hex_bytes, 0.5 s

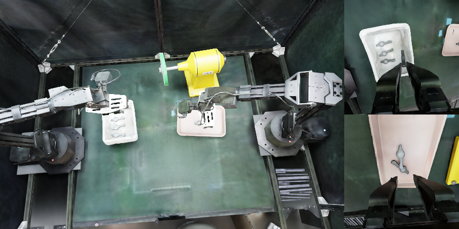R 136 967 319, 6 100 -2, -4 2 100, 32. L -226 861 311, 17 97 17, 98 -18 5, 8. Camera 1044, -1 95 32, 100 1 0

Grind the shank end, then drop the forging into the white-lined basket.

86D7F28637EF7D17F275A78E704A277196B7699FFF
